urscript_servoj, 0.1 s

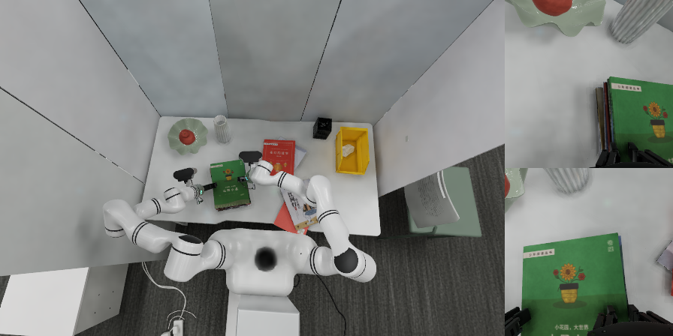R joints 80 121 -132 -48 -120 -62 238, 344 100 75, 13 24 -96, 16 -96 -22, 21. L joints -20 -61 152 103 137 23 -257, 312 255 71, 39 -28 -88, 17 -91 37, 13. Camera 16 49 1310, 30 1 -95, 6 -100 0
servoj([1.3916, 2.1197, -2.3048, -0.8359, -2.0907, -1.0844, 4.1475]) # right
rq_move(169) # right
servoj([-0.3481, -1.0679, 2.6472, 1.7987, 2.3997, 0.4000, -4.4859]) # left
rq_move(200) # left

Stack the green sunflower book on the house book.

servoj([1.3949, 2.1287, -2.2933, -0.8315, -2.0717, -1.0517, 4.1339]) # right
rq_move(177) # right
servoj([-0.3507, -1.0826, 2.6432, 1.8003, 2.3947, 0.3698, -4.4841]) # left
rq_move(205) # left
